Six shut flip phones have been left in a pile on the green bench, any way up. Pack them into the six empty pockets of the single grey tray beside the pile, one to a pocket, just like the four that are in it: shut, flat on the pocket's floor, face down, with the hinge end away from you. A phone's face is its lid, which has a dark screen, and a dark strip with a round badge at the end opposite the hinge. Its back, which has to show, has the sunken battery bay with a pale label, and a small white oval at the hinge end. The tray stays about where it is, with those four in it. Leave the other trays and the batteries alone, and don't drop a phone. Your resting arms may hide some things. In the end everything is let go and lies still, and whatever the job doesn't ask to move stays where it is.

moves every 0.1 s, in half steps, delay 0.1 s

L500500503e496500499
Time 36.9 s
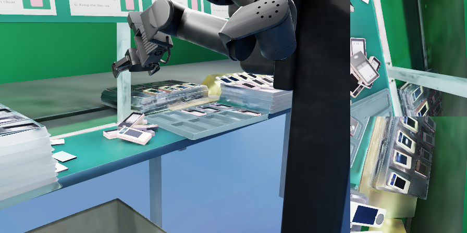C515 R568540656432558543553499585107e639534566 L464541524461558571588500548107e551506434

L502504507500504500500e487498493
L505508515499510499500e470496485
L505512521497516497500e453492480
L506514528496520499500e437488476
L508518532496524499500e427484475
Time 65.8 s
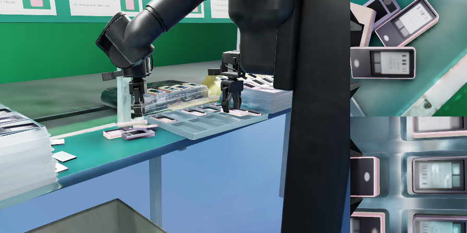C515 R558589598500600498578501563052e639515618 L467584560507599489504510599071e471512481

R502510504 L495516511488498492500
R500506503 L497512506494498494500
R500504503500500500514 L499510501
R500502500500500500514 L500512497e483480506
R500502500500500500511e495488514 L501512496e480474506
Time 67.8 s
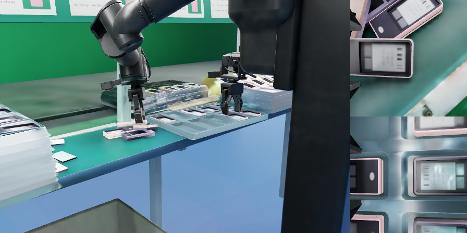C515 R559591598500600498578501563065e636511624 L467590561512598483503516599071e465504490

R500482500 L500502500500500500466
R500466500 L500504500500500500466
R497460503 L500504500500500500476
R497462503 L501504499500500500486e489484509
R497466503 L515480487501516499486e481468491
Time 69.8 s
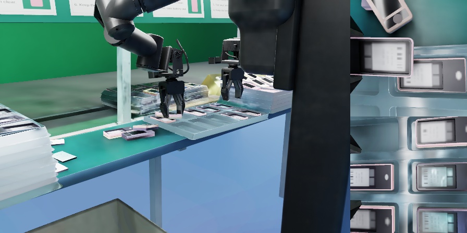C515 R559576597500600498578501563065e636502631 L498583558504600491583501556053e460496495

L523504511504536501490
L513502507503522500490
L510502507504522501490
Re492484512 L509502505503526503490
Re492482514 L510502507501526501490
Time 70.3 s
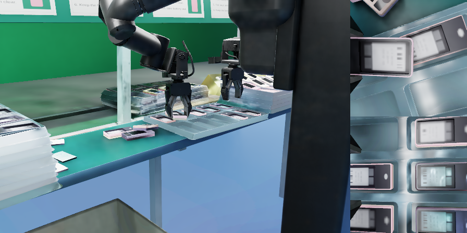C515 R559576597500600498578501563065e635501632 L503585559501600494595501531053e460496501

L504500507501514501490
L503500506503516503490
L504502504504524501490
L509500505503526500490
L506500506503532503490
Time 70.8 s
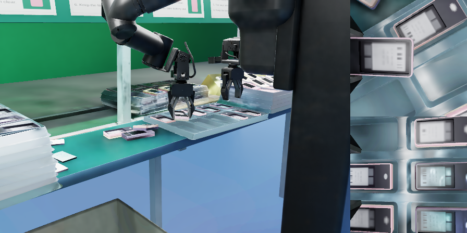C515 R558576598500600498578501563065e634499634 L505585559500600496599501512053e461495505

Re492484512 L504500507504538504490
Re492484512 L503498506501562501490
L500496506499584499490
L496494510500590500490
L497494509500590500490
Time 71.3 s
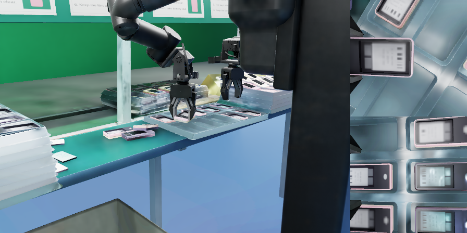C515 R558576598500600498578501563065e633497635 L506586559498600497591500458053e462492515

L504492507499592499490
L503492503499596499490e493404560
Re493486510 L497492500497602500490e497380567
Re490484510 L486490495496604504490e509380563
L480492495497596506490
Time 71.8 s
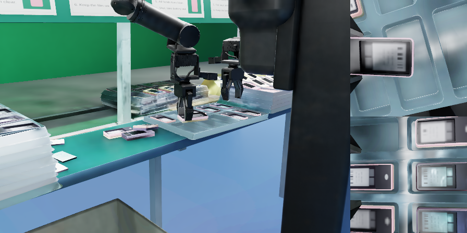C515 R559576597500600498578501563065e632496636 L508586561500600498529498404053e463477527

L483494498500592503490
L483496498499592501490
L483496498497590503490e520452525
L482496502499590504490e513470515
L489500500499588501490
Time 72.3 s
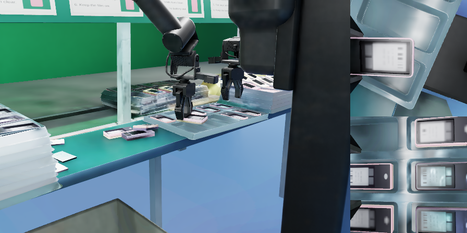C515 R559576598500600498578501563065e632495636 L507585560499600498445497416053e468458537

Re493488507 L489500503499550501490
Re493488507 L489498506500512503490e499498499
L494498506e490506490
L503500503
L503500506
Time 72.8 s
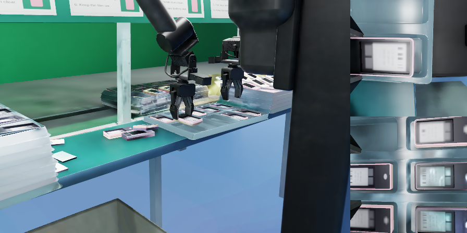C515 R558576598500600498578501563065e631494637 L506585560497600497423496437053e470455539

L503500506
hold
hold
hold
hold
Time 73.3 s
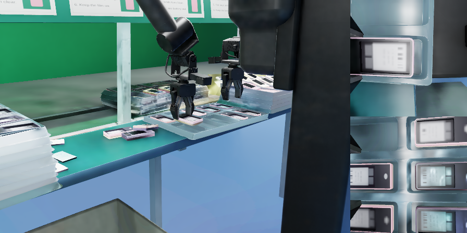C515 R559576598500600498578501563065e631494637 L506585560497600498423496437053e470456539

hold
L500512500
L499526501
L500528497e480544478
L500524494501500501490e472546468
L506518494
L504512496
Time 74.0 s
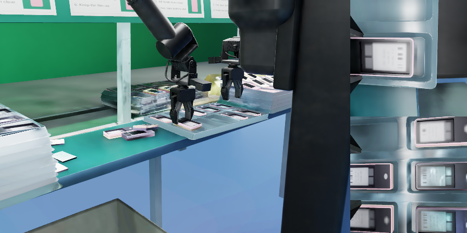C515 R559576598500600498578501563065e631494637 L506590561496600499422496437053e467463536

L500506500499498499514
L500502500499498499514e484520476
L497472497500484500511e469506451
L493444493500464497500
L473444488500460497500
